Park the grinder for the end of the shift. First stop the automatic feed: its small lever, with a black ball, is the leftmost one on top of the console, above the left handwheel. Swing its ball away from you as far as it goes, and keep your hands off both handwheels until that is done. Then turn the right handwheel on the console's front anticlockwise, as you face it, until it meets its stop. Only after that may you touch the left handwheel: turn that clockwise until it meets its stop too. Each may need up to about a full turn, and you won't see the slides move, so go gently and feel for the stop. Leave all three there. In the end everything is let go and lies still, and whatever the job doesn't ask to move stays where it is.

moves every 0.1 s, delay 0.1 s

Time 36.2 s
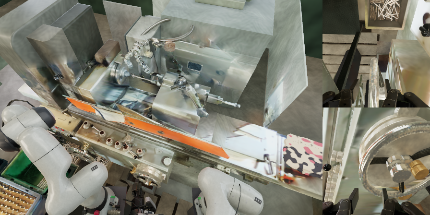C555 R459805321492534594530590470044e515681225 L320806378548586486531498595048e359664340

R501497498
R502497497
R502497497
R502497497
R502497498
R502497498
R502497498
R502497498
R502497498
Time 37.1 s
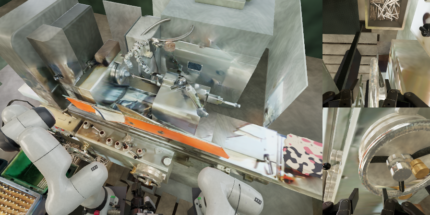C555 R458805320492534594531590470044e515681225 L320806378548586486531498595048e359664340

R502497499
R503497500
R503497502
R503497502
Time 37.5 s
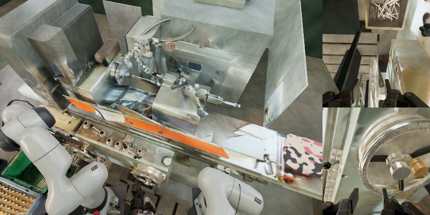C555 R458805320491534593531590470044e515681225 L320806378548586486531498595048e359664340

R502498502
R500498501
hold
hold
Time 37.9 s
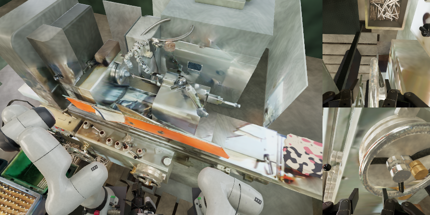C555 R459805320492535593531590469044e515680225 L320806378548586486531498595048e359664340

hold
R501497499501502503500
R504495496502504507500
R508493492503508512500
R511491488504511517500
R513492486505512520500
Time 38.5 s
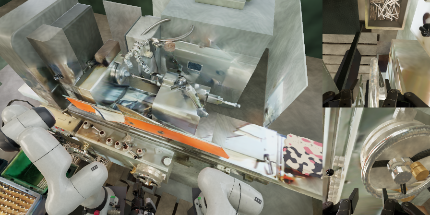C555 R461803320495532595524592470044e516680224 L320806378548586486531498595048e359664340

R514494484505513521500
R515498485503513522500
R516501487502514523500
R517503490501514523500
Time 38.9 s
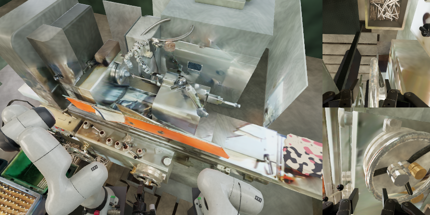C555 R467799316503527596501596473044e520680222 L320806378548586486531498595048e359664340

R518504491501514523500
R518506491501513523500
R519507490501513524500
R520510490501513524500
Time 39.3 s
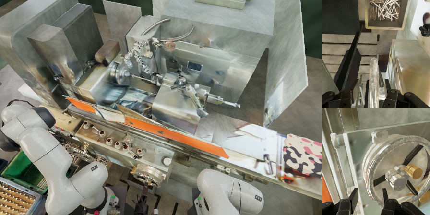C555 R472799314511527596476594476044e522680220 L320806378548586486531498595048e359664340

R521511490501513524500
R522513492500512523500
R522514493500512523500
R522515494500512524500
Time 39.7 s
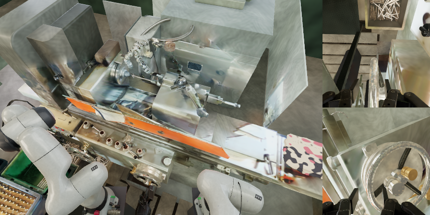C555 R479801310518530594453586481044e524680219 L320806378548586486531498595048e359664340

R521518494500512524500
R519520494499511525500
R517523495498510525500
R515525498497509525500
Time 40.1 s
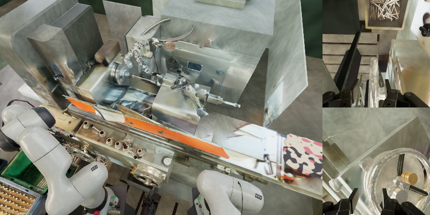C555 R485804308523535591433573489044e526680218 L320806378548586486531498595048e359664340

R514527500496508525500
R513528503496507526500e513512491
R512529505496507526500e513514490
R510529507496506526500
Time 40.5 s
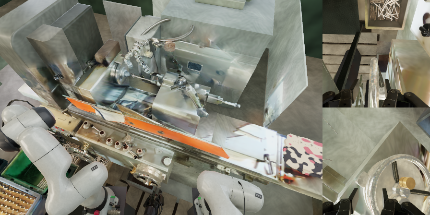C555 R490810307523544587416554494044e529680217 L320806378548586486531498595048e359664340

R508530510496505526500
R506531513496504526500
R504532515496503526500
R502531517497502525500
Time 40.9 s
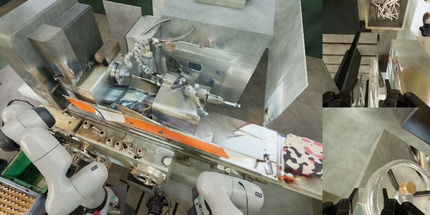C555 R493817307517554582405532498044e532681215 L320806378548586486531498595048e359664340

R501530518497501524500
R499524521499500519500
R498519523500500514500
R497515519501499509500
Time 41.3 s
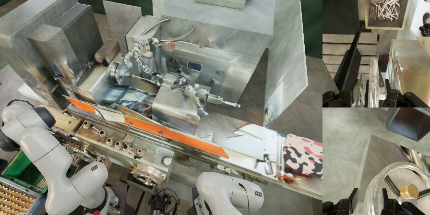C555 R494823311508560580401512500044e534686213 L320806378548586486531498595048e359664340

R496512517501499506500
R497511515500499504500
R498511515500500504500
R499510515500500503500
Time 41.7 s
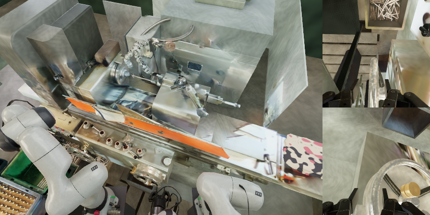C555 R494824314505560580400508500044e534690212 L320806378548586486531498595048e359664340

R498511516
R498511517
R497511516
R498511514
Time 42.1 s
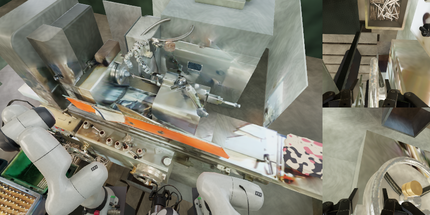C555 R494824316505560580400508500044e533691212 L320806378548586486531498595048e359664340

R498511511
R498511509
R498510508
R498510508
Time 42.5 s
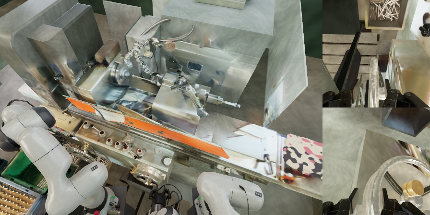C555 R494824317505560580400507500044e532691213 L320806378548586486531498595048e359664340

R498510508
R500509506
R500508502
R499506498
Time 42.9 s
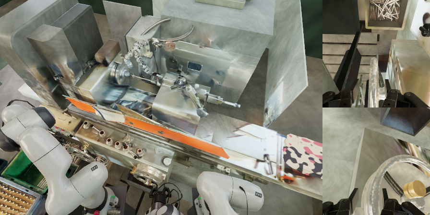C555 R494825320503560580400506500044e531694213 L320806378548586486531498595048e359664340

R498503496
R498501496
R499499498
R501498499
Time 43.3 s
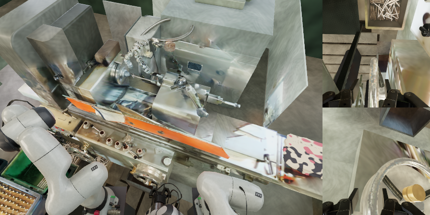C555 R494827319503560580400505499044e531695213 L320806378548586486531498595048e359664340

R501498500
R501498500
R501498500
R501498500
R501498500
R500498499
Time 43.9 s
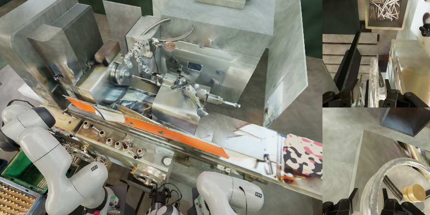C555 R494827319503560580400506500044e531695213 L320806378548586486531498595048e359664340

R500498499
R500498499
R498498500499500504473
R495498500499501507473
R495494500499501505473
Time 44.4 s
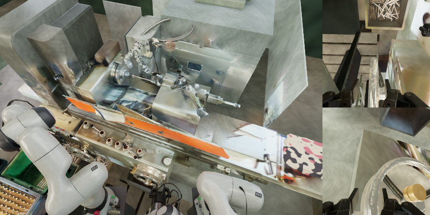C555 R493827319503560580400504501037e531695213 L320806378548586486531498595048e359664340

R499490501500500502487
R503487501501500499495
R503483500501500498495
R503480500502500497495
